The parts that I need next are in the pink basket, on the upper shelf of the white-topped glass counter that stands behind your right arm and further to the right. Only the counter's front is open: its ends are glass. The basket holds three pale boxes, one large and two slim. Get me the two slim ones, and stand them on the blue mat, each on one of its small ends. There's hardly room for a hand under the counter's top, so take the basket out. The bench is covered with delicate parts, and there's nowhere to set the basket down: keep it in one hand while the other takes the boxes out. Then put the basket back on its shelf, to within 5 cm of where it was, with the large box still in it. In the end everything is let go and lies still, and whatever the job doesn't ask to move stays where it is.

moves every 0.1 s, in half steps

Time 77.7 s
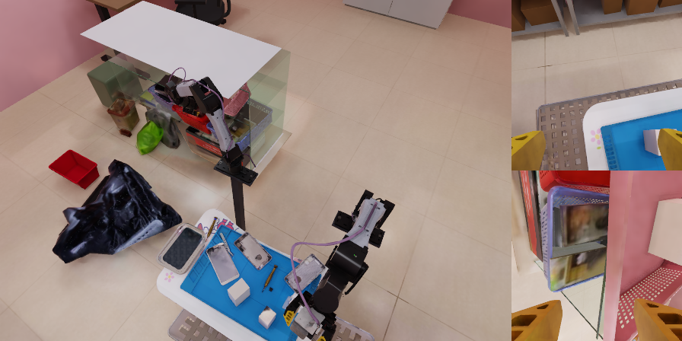C552 R424773569537575555531434569049 L527725283456571445422501563076

R507448412491506482500
R512450423492506484500
R525462443492506484500
R534474456492506484500
R538480467493504483500
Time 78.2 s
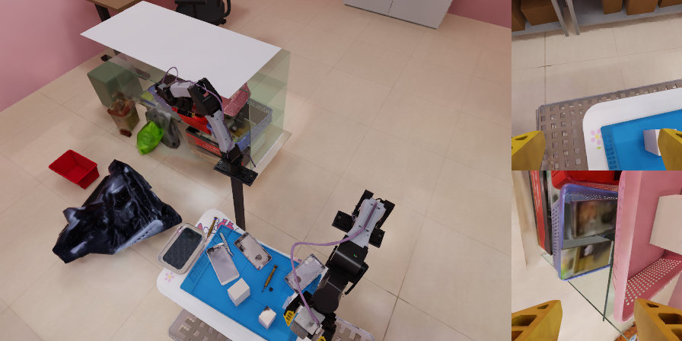C552 R420768560538575554531435569049 L527725283456571445422501563076

R535480472495504484500
R533480474493502486500
R532482472493502486500
R530482473493500486500
R530482473493500486500
R530482473493500486500
R530482473493500486500
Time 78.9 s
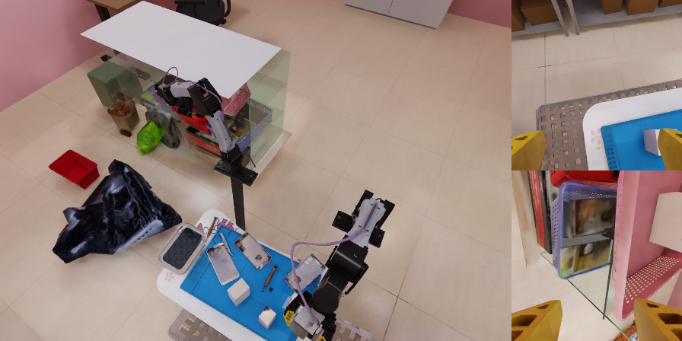C552 R420768560539575554531434569049 L527725283456571445422501563076

R530482473493500486500
R528486474493500486500
R525492479494500487500
R520502482492502488500
R516506485493502490500
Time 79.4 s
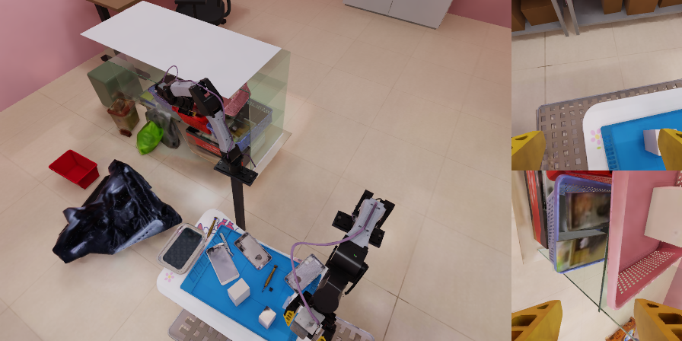C552 R422765558540574554530433568049 L527725283456571445422501563076

R515506486492500491500
R514506488492500491500
R514506488492500491500
R511506488493500493500
R512506490495500492500
